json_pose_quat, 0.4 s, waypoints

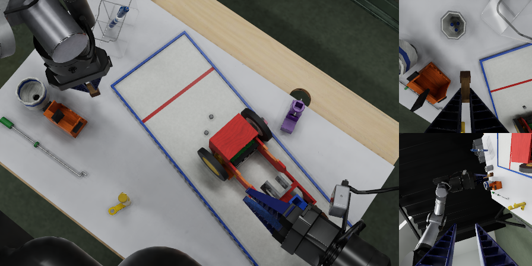R 295 3 271, 7 99 -13, -24 -11 -96, 34. L 314 400 90, 1 -4 -100, 84 -55 3, 14. Camera 146 -2 1197, 19 14 -97, 59 -81 0
{"right": {"position": [0.295, 0.003, 0.271], "rotation": [0.656, -0.744, 0.116, 0.052], "gripper": 0.034}, "left": {"position": [0.314, 0.400, 0.090], "rotation": [0.020, 0.880, 0.475, -0.004], "gripper": 0.014}}

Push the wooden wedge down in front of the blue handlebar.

{"right": {"position": [0.325, -0.016, 0.293], "rotation": [0.665, -0.713, 0.166, 0.149]}, "left": {"position": [0.312, 0.298, 0.157], "rotation": [0.239, 0.867, 0.436, -0.020], "gripper": 0.000}}
